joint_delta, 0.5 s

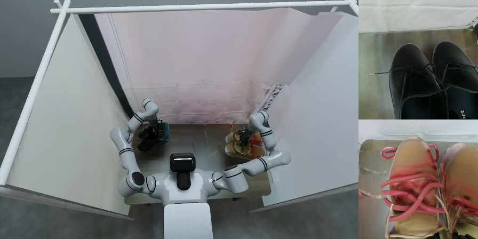R joints 25 57 -85 -91 -99 -111 287, 275 -398 261, 0 1 -100, -100 0 0, 21. L joints -73 -84 106 70 108 112 -316, 375 155 265, 0 -1 -100, 99 -10 0, 14. Camera -189 38 1452, 48 -3 -87, -6 -100 1

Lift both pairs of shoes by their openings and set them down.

R484523484494475526494479 L542494511522515474510486
